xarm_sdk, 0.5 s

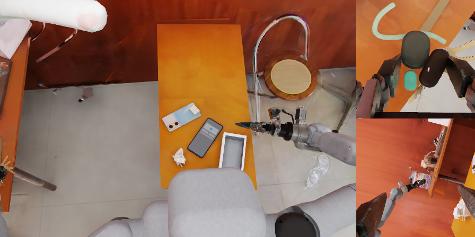R 392 -171 186, 17 98 7, 34 0 -94, 87. L 266 762 88, 49 39 -78, 63 -78 1, 51. Camera -11 52 1273, 37 0 -93, -3 -100 -1
right.set_servo_cartesian([392.0, -171.3, 185.7, -85.9, -19.6, -11.4])
right.set_gripper_position(842)
left.set_servo_cartesian([266.3, 762.3, 88.2, 179.5, -39.1, 39.4])
left.set_gripper_position(493)

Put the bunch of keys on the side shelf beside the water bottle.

right.set_servo_cartesian([391.9, -171.1, 185.7, -86.0, -19.5, -11.5])
right.set_gripper_position(850)
left.set_servo_cartesian([240.7, 854.6, 30.4, 180.3, -25.6, 42.4])
left.set_gripper_position(105)
